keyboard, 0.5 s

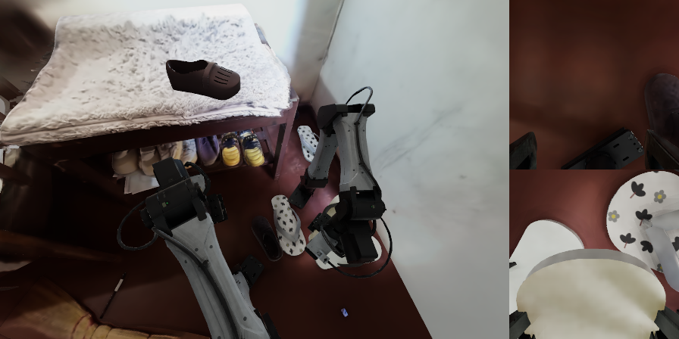R 233 632 113, -6 99 -11, -72 4 70, 71. L -128 500 152, -4 97 24, 94 -4 33, 71. Camera 750, 1 86 52, 100 -1 0

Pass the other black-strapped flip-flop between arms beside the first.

R> d12 f49 w59 i4 e23 l3 x42 L> a84 r2 s53 q31 j2
